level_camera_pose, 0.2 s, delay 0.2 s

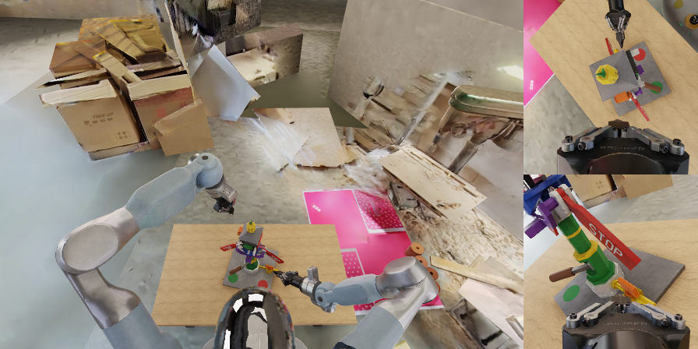R 90 1233 501, -67 53 52, 74 42 53, 0. L -96 859 578, 19 97 14, -65 23 -73, 0. Camera 1676, 2 74 68, 100 -2 0
R522808375433553552574542553000 L476715395519597514435523427000

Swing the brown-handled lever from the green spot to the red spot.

R531801368433553551574542553000 L470726391527595517432531434000
